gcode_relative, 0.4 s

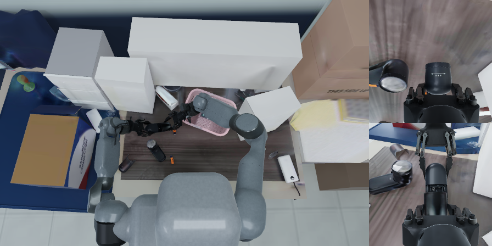R 501 85 36, -19 66 -72, 96 27 0, 55. L 482 167 48, 17 -61 -78, 96 26 0, 58. Camera 56 -16 1384, 32 -1 -95, -1 -100 0

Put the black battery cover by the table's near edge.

T1 G91 G1 X-63.4 Y-29.8 Z24.3 A-6.9 B-2.0 C1.1 S15.1
T2 G91 G1 X0.0 Y0.0 Z0.0 A0.0 B0.0 C0.0 S17.5
